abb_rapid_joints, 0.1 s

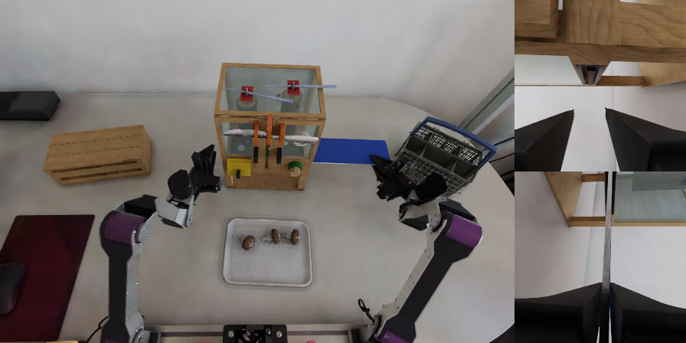R joints -27 136 63 76 -63 -87, 499 -379 121, 82 57 0, 0 -1 100, 6. L joints -14 132 56 76 8 89, 529 133 122, 93 -35 0, 0 0 -100, 37. Camera 5 1 848, 52 -1 -85, -1 -100 1
T_ROB_R: MoveAbsJ [-27.3,136.2,63.2,75.8,-63.3,-86.7], vmax, fine, tool0;
T_ROB_R: g_MoveTo 6.0;
T_ROB_L: MoveAbsJ [-13.9,132.0,55.9,75.7,7.5,88.7], vmax, fine, tool0;
T_ROB_L: g_MoveTo 37.4;

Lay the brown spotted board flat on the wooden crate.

T_ROB_R: MoveAbsJ [-26.7,135.7,62.3,76.3,-62.9,-87.0], vmax, fine, tool0;
T_ROB_R: g_MoveTo 0.0;
T_ROB_L: MoveAbsJ [-13.4,132.5,55.7,75.1,6.5,89.0], vmax, fine, tool0;
T_ROB_L: g_MoveTo 37.7;
